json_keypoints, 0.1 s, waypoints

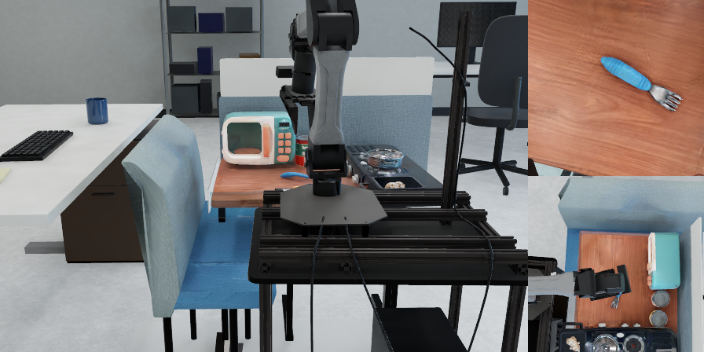R 253 30 160, 23 8 -97, 25 -97 -2, 40. Camera -1112 144 446, 96 -1 -29, -1 -100 0
{"arm": {"points": [225.1, 20.5, 276.2, 245.2, 58.8, 160.3, 259.9, 0.8, 159.1]}}

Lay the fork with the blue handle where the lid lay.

{"arm": {"points": [224.4, 20.6, 279.8, 246.3, 57.6, 164.0, 260.5, 0.2, 163.4]}}
